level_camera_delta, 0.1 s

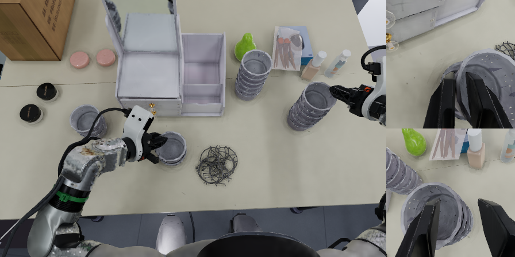R 338 531 304, -24 66 72, 96 29 5, 37. L -76 615 216, 59 67 45, 77 -30 -55, 10. Camera 694, 0 93 37, 100 0 0

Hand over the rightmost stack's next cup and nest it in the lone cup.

R495510503500500499501 L498509504501500500490
